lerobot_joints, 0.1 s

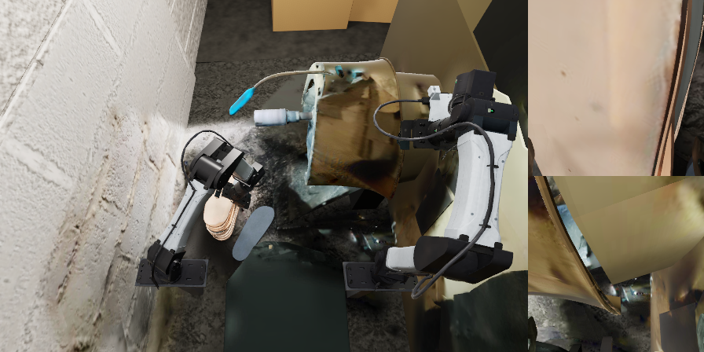R joints -13 78 97 -83 -6 -11, 280 -359 659, 46 -1 -89, -2 -100 0, 98. L joints -32 153 81 -30 -26 -23, 329 194 164, 7 47 -88, -17 -86 -48, 98. Camera -163 10 1274, 48 3 -88, 2 -100 -2
{"right_j1.pos": -13.4, "right_j2.pos": 77.8, "right_j3.pos": 97.0, "right_j4.pos": -82.6, "right_j5.pos": -5.8, "right_j6.pos": -10.7, "right_grip.pos": 100, "left_j1.pos": -31.7, "left_j2.pos": 153.0, "left_j3.pos": 81.2, "left_j4.pos": -30.1, "left_j5.pos": -26.0, "left_j6.pos": -23.4, "left_grip.pos": 100}

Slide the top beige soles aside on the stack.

{"right_j1.pos": -13.4, "right_j2.pos": 77.8, "right_j3.pos": 97.0, "right_j4.pos": -82.6, "right_j5.pos": -5.8, "right_j6.pos": -10.7, "right_grip.pos": 100, "left_j1.pos": -31.0, "left_j2.pos": 153.1, "left_j3.pos": 81.3, "left_j4.pos": -29.3, "left_j5.pos": -25.8, "left_j6.pos": -22.6, "left_grip.pos": 100}
